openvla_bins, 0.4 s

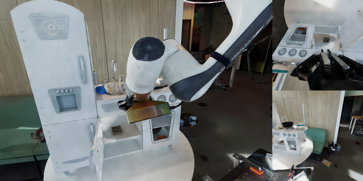R -11 82 588, -11 51 85, -96 18 -23, 20. Camera 518, -3 -95 -31

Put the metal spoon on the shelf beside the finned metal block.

126 164 141 146 134 137 0
